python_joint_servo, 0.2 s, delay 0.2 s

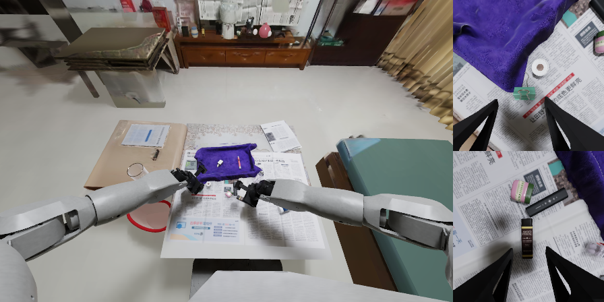R joints -44 -38 93 90 -48 -41 1, 441 -46 56, 14 30 -94, 90 -43 0, 50. L joints 43 51 -88 -84 58 34 1, 513 229 58, 25 -24 -94, -70 -71 -1, 69. Torso joints -429. Base. Camera 160 63 915, 56 0 -83, 1 -100 0
right.servo_j([-0.761, -0.669, 1.631, 1.562, -0.840, -0.719, 0.014])
right.gripper.move(0.050)
left.servo_j([0.753, 0.887, -1.541, -1.473, 1.011, 0.595, 0.018])
left.gripper.move(0.069)
torso.move(-0.429)
base.move(0.000, 0.000, 0.000)

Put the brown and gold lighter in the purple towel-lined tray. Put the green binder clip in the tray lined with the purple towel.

right.servo_j([-0.726, -0.633, 1.634, 1.480, -0.798, -0.665, 0.043])
right.gripper.move(0.052)
left.servo_j([0.730, 0.839, -1.558, -1.392, 0.993, 0.547, 0.029])
left.gripper.move(0.070)
